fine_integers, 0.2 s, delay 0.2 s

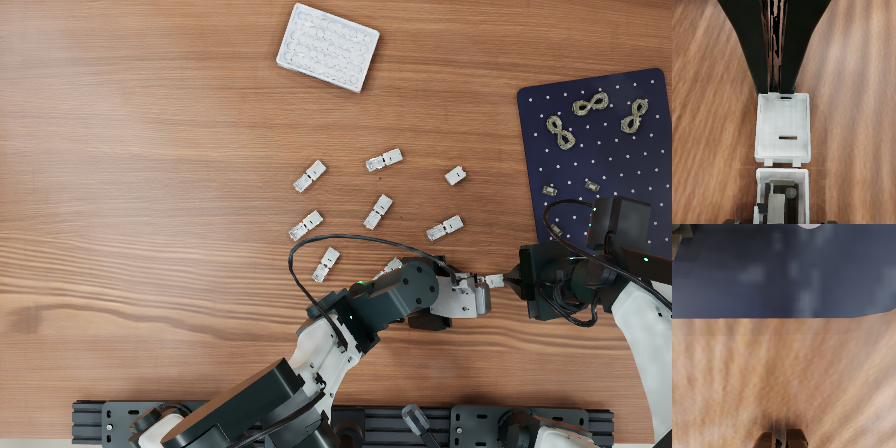R 222 -233 15, -6 42 -91, -99 -14 0, 5. L 210 -166 14, 10 -82 -56, -99 -12 1, 15. Camera 294 17 894, 0 1 -100, 2 -100 -1
22165,-23333,1456,-21306,18452,4685,492,20951,-16631,1420,17520,-15390,9201,1459

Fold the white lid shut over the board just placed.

22269,-22069,3317,-21252,18231,4579,396,20954,-16635,1426,17518,-15389,9204,512
